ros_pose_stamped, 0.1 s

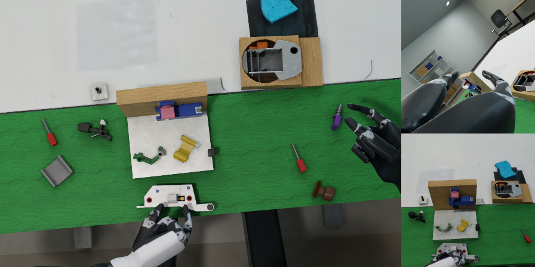R 453 -251 236, 56 82 12, 62 -32 -72, 38, tips 6 93 173, 8 149 188, -6 94 121, -25 98 124, -43 98 120. L 307 79 79, 87 -9 -49, -9 -100 3, 39, tips 4 113 164, 5 174 168, 14 113 108, 34 116 106, 51 119 104. Camera 306 23 1218, 13 -1 -99, -5 -100 0
right_pose: {position: {x: 0.4530, y: -0.2507, z: 0.2363}, orientation: {x: -0.662, y: -0.056, z: -0.471, w: 0.580}}
right_gripper: {position: 0.0381}
right_thumb: {thumb_x: 0.0064, thumb_y: 0.0929, thumb_z: 0.1732}
right_index: {index_x: 0.0079, index_y: 0.1489, index_z: 0.1878}
right_middle: {middle_x: -0.0064, middle_y: 0.0943, middle_z: 0.1206}
right_ring: {ring_x: -0.0246, ring_y: 0.0977, ring_z: 0.1237}
right_little: {little_x: -0.0429, little_y: 0.0984, little_z: 0.1200}
left_pose: {position: {x: 0.3070, y: 0.0792, z: 0.0793}, orientation: {x: 0.863, y: -0.034, z: 0.503, w: 0.035}}
left_gripper: {position: 0.0386}
left_thumb: {thumb_x: 0.0044, thumb_y: 0.1127, thumb_z: 0.1638}
left_index: {index_x: 0.0050, index_y: 0.1738, index_z: 0.1679}
left_middle: {middle_x: 0.0139, middle_y: 0.1127, middle_z: 0.1083}
left_ring: {ring_x: 0.0345, ring_y: 0.1157, ring_z: 0.1062}
left_little: {little_x: 0.0512, little_y: 0.1194, little_z: 0.1043}

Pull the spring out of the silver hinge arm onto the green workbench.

right_pose: {position: {x: 0.4529, y: -0.2507, z: 0.2364}, orientation: {x: -0.662, y: -0.056, z: -0.471, w: 0.580}}
right_gripper: {position: 0.0446}
right_thumb: {thumb_x: 0.0064, thumb_y: 0.0931, thumb_z: 0.1731}
right_index: {index_x: 0.0079, index_y: 0.1485, index_z: 0.1877}
right_little: {little_x: -0.0429, little_y: 0.0984, little_z: 0.1199}
left_pose: {position: {x: 0.3066, y: 0.0793, z: 0.0777}, orientation: {x: 0.864, y: -0.035, z: 0.502, w: 0.036}}
left_gripper: {position: 0.0459}
left_thumb: {thumb_x: 0.0043, thumb_y: 0.1131, thumb_z: 0.1637}
left_index: {index_x: 0.0050, index_y: 0.1732, index_z: 0.1680}
